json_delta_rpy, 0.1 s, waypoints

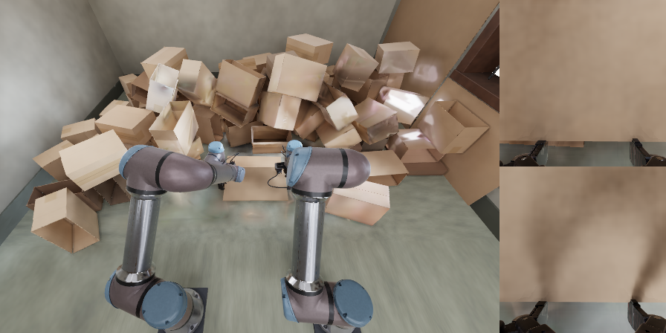R 652 -204 37, 0 -1 -100, 100 -2 0, 87. L 658 193 35, 0 1 -100, -100 1 0, 88. Camera -100 6 1046, 66 2 -75, -1 -100 -3

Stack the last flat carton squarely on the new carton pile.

{"right": {"position": {"x": 26.2, "y": 6.6, "z": 0.3}, "rotation": {"roll": 0.4, "pitch": 0.2, "yaw": 1.9}, "grip": 0.99}, "left": {"position": {"x": 29.2, "y": -1.9, "z": 1.0}, "rotation": {"roll": -0.4, "pitch": 0.3, "yaw": 2.3}}}
